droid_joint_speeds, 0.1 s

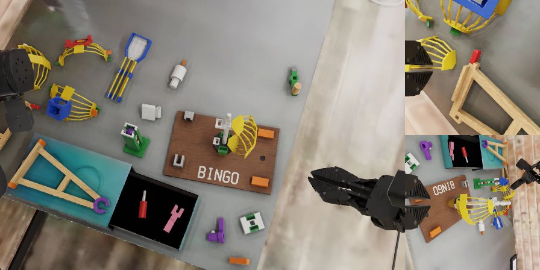R joints -67 -108 87 -144 -67 12 18, 351 -190 180, 44 69 -58, 84 -54 0, 9. L joints -109 33 -155 -48 -36 -30 -13, 653 491 63, 52 22 -83, -22 97 12, 9. Camera 154 42 1013, 33 0 -94, -1 -100 0

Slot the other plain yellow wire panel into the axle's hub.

[0.00, 0.00, 0.00, 0.00, 0.00, 0.00, 0.00, 0.92, 0.10, -0.06, 0.00, 0.17, 0.02, -0.05, 0.07, 0.92]
